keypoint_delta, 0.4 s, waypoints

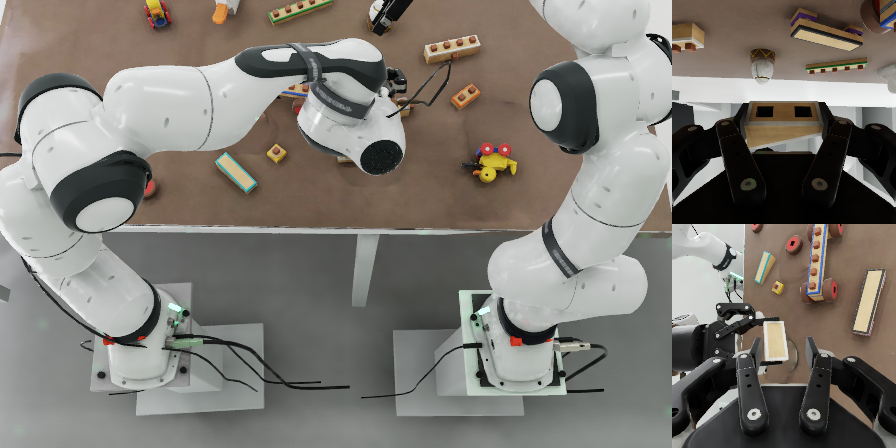R 84 925 784, -56 69 -46, 4 58 82, 49. L 62 986 729, -3 50 87, -100 2 -4, 64. Camera 1153, 0 93 36, 100 0 0

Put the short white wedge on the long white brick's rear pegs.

R485506501497492496501502500 L471502508559479516479481504
